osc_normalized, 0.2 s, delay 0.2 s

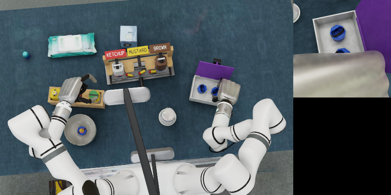R 338 -300 61, 26 43 -86, 86 -52 0, 36, tips -18 94 121, -34 129 145, -32 81 87, -42 81 67, -56 83 54. L 373 194 193, -2 -81 -58, 100 -6 5, 54, tips -2 88 128, 12 138 147, 18 80 84, 35 78 77, 50 82 63. Camera 63 27 1569, 18 -2 -98, -11 -99 0

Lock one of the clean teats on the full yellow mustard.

[-0.004, 0.001, 0.137, 0.009, 0.007, -0.002, 1.00, 0.000, 0.000, 0.000, 0.000, 0.000, 0.000, 0.000, 0.000, 0.000, 0.000, 0.000, 0.000, 0.000, 0.000, 0.000, 0.016, -0.061, 0.077, -0.208, 0.004, 0.061, -0.17, 0.000, 0.000, 0.000, 0.000, 0.000, 0.000, 0.000, 0.000, 0.000, 0.000, 0.000, 0.000, 0.000, 0.000, 0.000]
